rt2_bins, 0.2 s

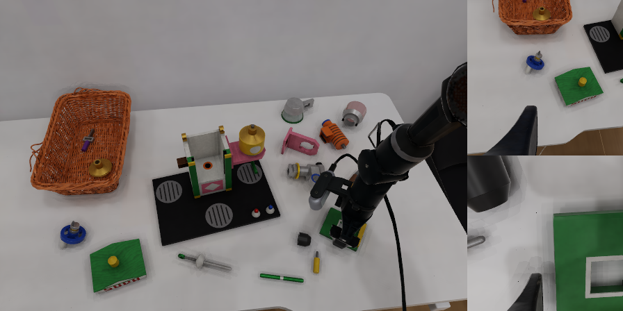R 297 -283 26, -1 1 -100, 81 -58 -1, 89. L 91 283 357, 77 -10 -63, -10 -99 2, 100. Camera 8 -5 695, 60 -7 -80, -11 -99 0

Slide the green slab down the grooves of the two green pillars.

0 128 128 123 128 128 128 31 128 128 128 128 128 128 0
